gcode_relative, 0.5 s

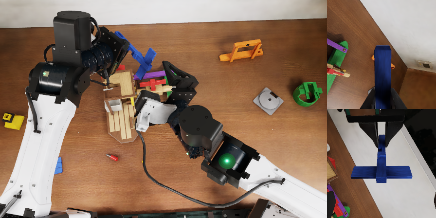R 311 32 362, 89 42 -17, 37 -47 80, 95. L 417 110 354, 67 -45 -59, 38 -47 80, 13. Camera 19 32 914, 37 -2 -93, -4 -100 0

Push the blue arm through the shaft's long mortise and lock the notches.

T1 G91 G1 X13.2 Y5.9 Z-1.4 A0.0 B0.0 C0.0 S95.4
T2 G91 G1 X0.3 Y0.4 Z-0.2 A-0.2 B0.1 C0.0 S0.0
